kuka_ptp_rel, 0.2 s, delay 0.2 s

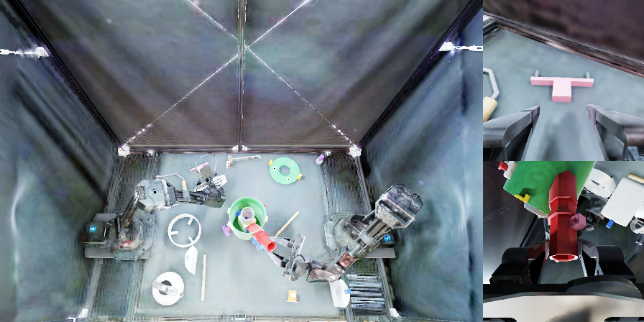R joints 44 -10 47 -95 70 98, -76 -101 242, 44 88 -15, -81 32 -50, 36. L joints 17 31 19 62 73 -140, 279 172 40, 77 39 -51, 46 -89 3, 49. Camera -248 10 1228, 45 -1 -89, 0 -100 1

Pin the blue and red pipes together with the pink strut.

R: PTP_REL {A1 -1.03, A2 0.47, A3 0.35, A4 -0.97, A5 -0.68, A6 0.95}
R: GRIP(0.0)
L: PTP_REL {A1 -0.05, A2 0.19, A3 -0.17, A4 0.01, A5 0.28, A6 -0.27}
L: GRIP(49.8)
